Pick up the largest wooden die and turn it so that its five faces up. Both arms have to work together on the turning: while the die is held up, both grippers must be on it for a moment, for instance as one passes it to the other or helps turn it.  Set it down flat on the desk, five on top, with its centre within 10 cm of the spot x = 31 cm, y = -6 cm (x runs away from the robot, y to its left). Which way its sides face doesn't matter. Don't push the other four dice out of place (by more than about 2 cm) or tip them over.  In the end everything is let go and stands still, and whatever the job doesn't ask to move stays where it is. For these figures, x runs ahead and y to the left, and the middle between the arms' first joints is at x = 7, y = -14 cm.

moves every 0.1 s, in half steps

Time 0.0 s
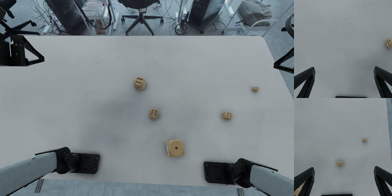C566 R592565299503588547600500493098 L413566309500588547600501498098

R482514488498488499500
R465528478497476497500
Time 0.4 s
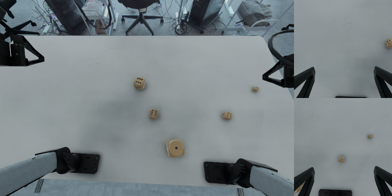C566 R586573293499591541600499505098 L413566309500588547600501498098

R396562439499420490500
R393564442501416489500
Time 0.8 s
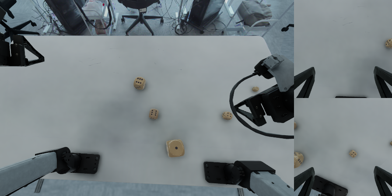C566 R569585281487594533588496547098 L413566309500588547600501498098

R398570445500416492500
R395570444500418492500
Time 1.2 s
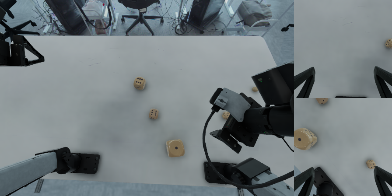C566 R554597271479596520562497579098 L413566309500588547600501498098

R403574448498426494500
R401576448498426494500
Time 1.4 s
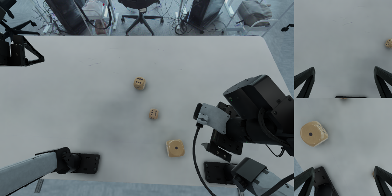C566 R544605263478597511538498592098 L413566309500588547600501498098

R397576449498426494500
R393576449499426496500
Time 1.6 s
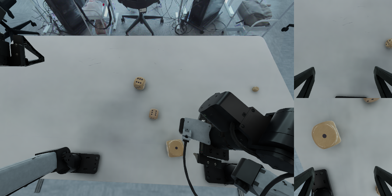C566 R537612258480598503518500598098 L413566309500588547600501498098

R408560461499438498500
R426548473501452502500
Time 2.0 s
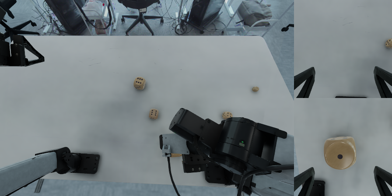C566 R527619253482598498495501600098 L413566309500588547600501498098

R484500496500490506500
R490500494499492504500
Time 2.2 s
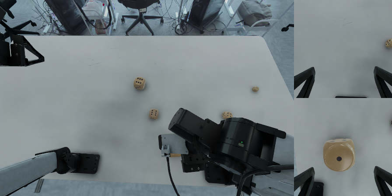C566 R527619254481598499494500600098 L413566309500588547600501498098

R494502493499494502500
R494502493499494502500
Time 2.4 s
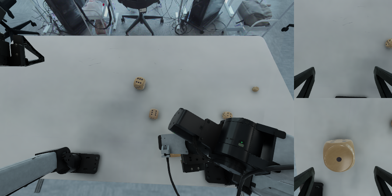C566 R526619254481598499493500600098 L413566309500588547600501498098

R496502493
R498502494
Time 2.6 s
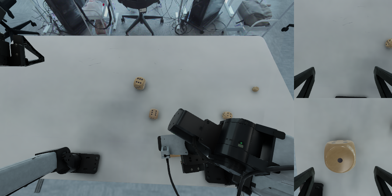C566 R526620253480598498492500600098 L413566309500588547600501498098

R499500496
hold
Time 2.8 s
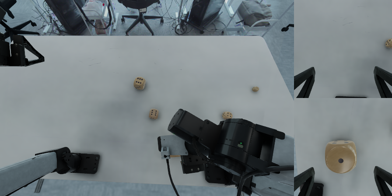C566 R526620253480598498491501600098 L413566309500588547600501498098

hold
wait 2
R499514498
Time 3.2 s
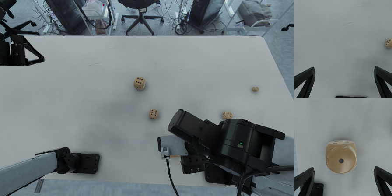C566 R526620253480598497491501600098 L413566309500588547600501498098

R496526495500498500500
R495552495
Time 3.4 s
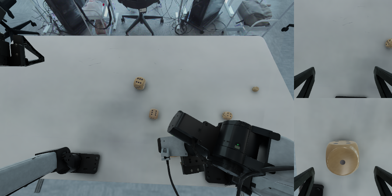C566 R526622252481598497490501599098 L413566309500588547600501498098

R489566499
R486564502
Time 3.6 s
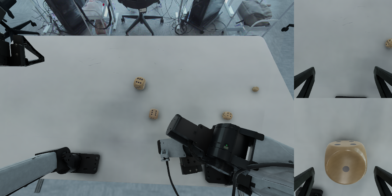C566 R527628251483598495489503599098 L413566309500588547600501498098

R481550507
R478524510504502507500
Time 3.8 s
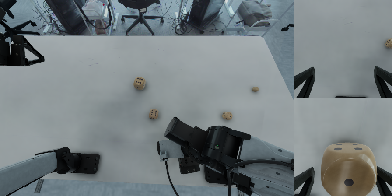C566 R526633251483598495488503599098 L413566309500588547600501498098

R480508512504502507500
R486500508502502506500
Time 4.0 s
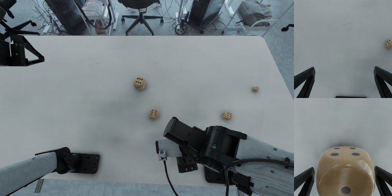C566 R525633251481598496488501599098 L413566309500588547600501498098

R493498504
R497500503
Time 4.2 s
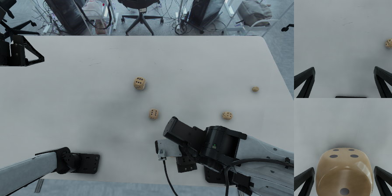C566 R524633252481598496488501599098 L413566309500588547600501498098

hold
hold
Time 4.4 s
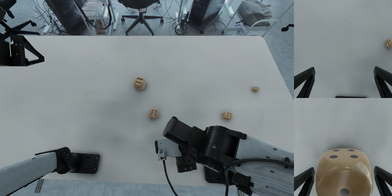C566 R524633252480598496488501599098 L413566309500588547600501498098

hold
hold
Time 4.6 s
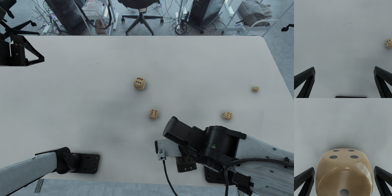C566 R524633252480598496488501599098 L413566309500588547600501498098

R500500500500502500460
R500500500500502500460
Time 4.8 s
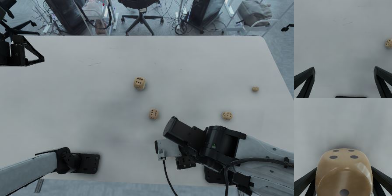C566 R524633252480598496488501599071 L413566309500588547600501498098

R500500500500502500460
R501500502500502500460
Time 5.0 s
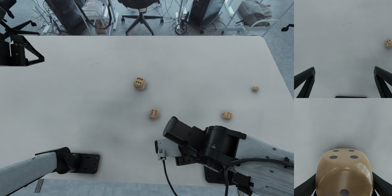C566 R524633252480598496488501599060 L413566309500588547600501498098

R500500500500500500460
R500500500502500499460
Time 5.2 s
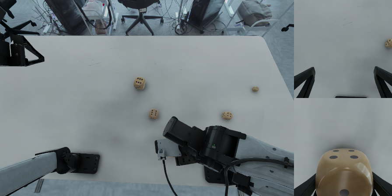C566 R524633252480598496489501599060 L413566309500588547600501498098

R499480502502498501490 L518508497501512496500
R497460505505496505490 L538514494502524491500
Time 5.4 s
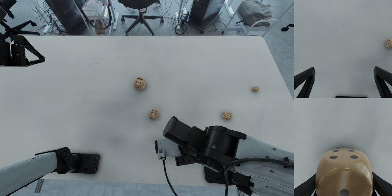C566 R524633251480598496489502599060 L413566309502588547600500497098

R490432517518484520490 L574528490503548481500
R477406529532472535490 L603530490507568473500
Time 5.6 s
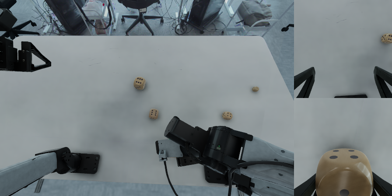C566 R524629252477597498486498599060 L418570308510589545599496487098

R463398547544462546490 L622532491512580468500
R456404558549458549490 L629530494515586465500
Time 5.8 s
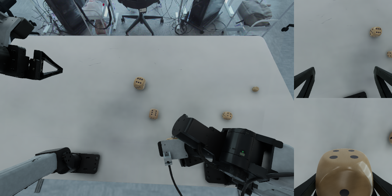C566 R523624254468595504481490598060 L424573307521588542596490474098

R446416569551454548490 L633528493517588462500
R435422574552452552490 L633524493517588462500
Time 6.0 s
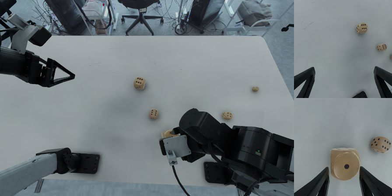C566 R520618260455589512474475593036 L436577306540584536584481450098

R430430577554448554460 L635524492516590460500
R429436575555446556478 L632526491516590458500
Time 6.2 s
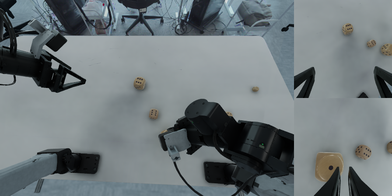C566 R517615265446583515471465589016 L443579305550581530574477437098

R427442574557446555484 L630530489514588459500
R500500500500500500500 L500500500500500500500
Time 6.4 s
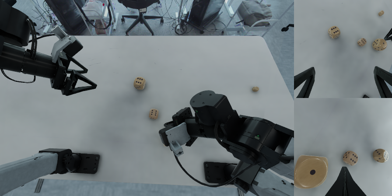C566 R513612272435574518467451581000 L453584304563576516554471421098

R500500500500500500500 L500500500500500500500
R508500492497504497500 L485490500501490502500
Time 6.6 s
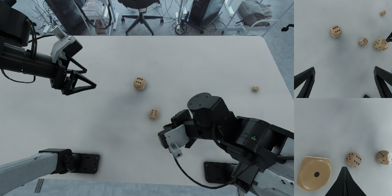C566 R513614269436575515465454582000 L451584305561577519558472423098

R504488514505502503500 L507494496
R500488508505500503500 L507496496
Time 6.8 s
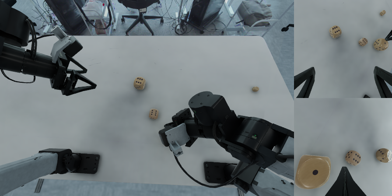C566 R514614270437576516467454583000 L452584305561577519557473423098

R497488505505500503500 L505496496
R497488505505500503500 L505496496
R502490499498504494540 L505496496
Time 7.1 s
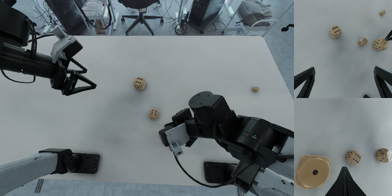C566 R514614270437576516467454583006 L452584305561577519557473423098

R507494496491508484540 L505496496
R517500487478516467540 L505496496
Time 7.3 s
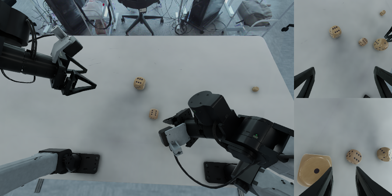C566 R514613270439578516467457584042 L452584305561577518557473423098

R525508479466524451540 L506496498
R537520469456528439540 L504496499
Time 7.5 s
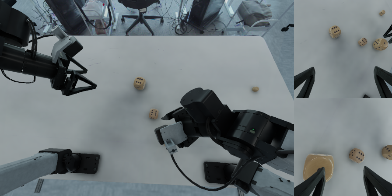C566 R514613269448585511466467588072 L452584304562577518557472422098

R548528462452532432535 L504496499
R552526463458530439518
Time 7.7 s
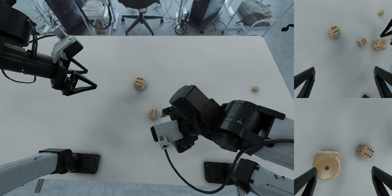C566 R515615267462592504468483593094 L452584304562576517556472422098

R551520465467526449508
R543512474480518464500
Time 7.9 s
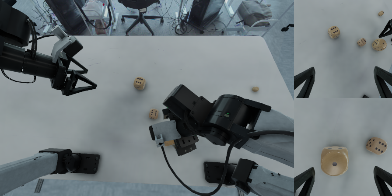C566 R518616265472596498472493596097 L452583304563576518556472422098

R529504484490510478500
R518500491494506487500
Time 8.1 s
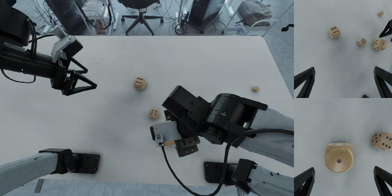C566 R520617264476597496474497597097 L452583304563576518556472422098

R511498495497504490500
R508498498498502492500
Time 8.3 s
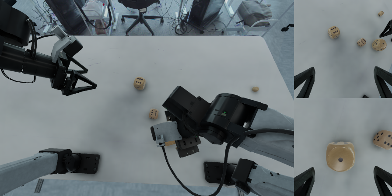C566 R520617263477597496475498597097 L452583304563576518556472422098

R506496498500502494500
R504498499
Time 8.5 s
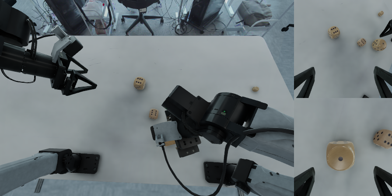C566 R520616263479598496475499597097 L452583304563576518556472422098

R504500499
hold
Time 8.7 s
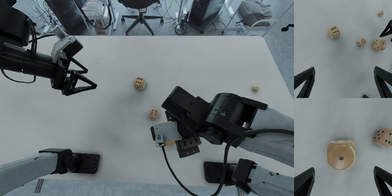C566 R521616263480598496476499597097 L452583304563576518556472422098

hold
hold
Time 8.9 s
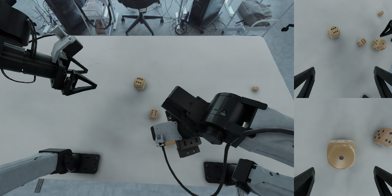C566 R521616263480598496476499597097 L452583304563576518556472422098

hold
R498522499498500499500
R495546495496500499500
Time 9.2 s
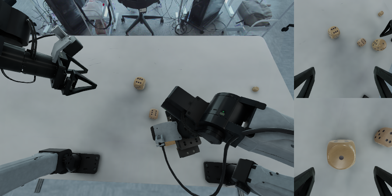C566 R521617263480598496476499597097 L452583304563576518556472422098

R490574494
R492594492496500499500
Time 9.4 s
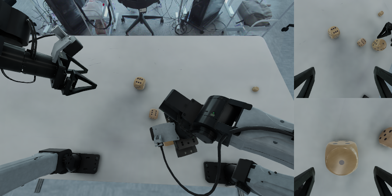C566 R521623263482598494476501597097 L452583304563576518556472422098

R488582495
R485564500
